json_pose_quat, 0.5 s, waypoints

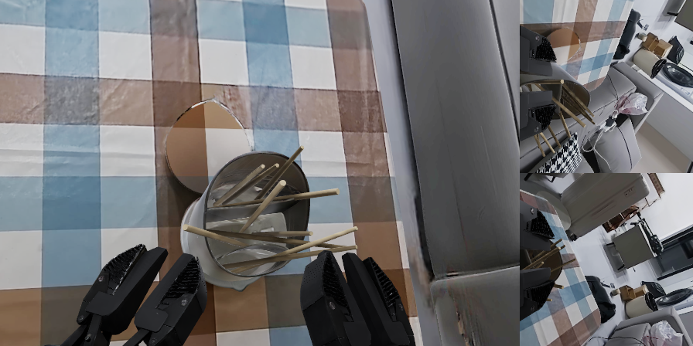R 341 -12 253, 95 9 -29, -5 -91 -42, 21. L 358 123 185, 76 -57 -31, -31 -74 60, 18. Camera 297 206 709, 25 -31 -92, -8 -95 30
{"right": {"position": [0.341, -0.012, 0.253], "rotation": [0.160, -0.789, 0.145, -0.575], "gripper": 0.021}, "left": {"position": [0.358, 0.123, 0.185], "rotation": [0.361, 0.809, 0.014, 0.464], "gripper": 0.018}}

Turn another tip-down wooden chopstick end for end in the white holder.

{"right": {"position": [0.343, -0.016, 0.257], "rotation": [0.201, -0.780, 0.156, -0.572], "gripper": 0.022}, "left": {"position": [0.362, 0.120, 0.181], "rotation": [0.367, 0.806, 0.014, 0.465], "gripper": 0.019}}
